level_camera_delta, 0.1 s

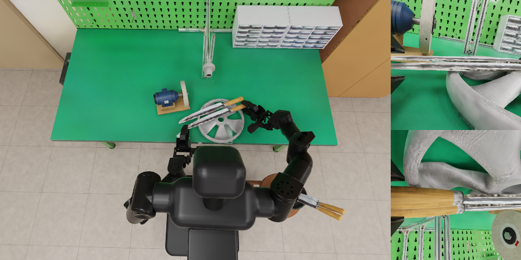R 294 1225 584, -67 34 66, -17 -94 30, 46. L -63 1237 434, 12 28 95, 17 94 -29, 30. Camera 1283, -1 95 32, 100 1 0

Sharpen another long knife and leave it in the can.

R500501500500501501456 L500500502500500501470
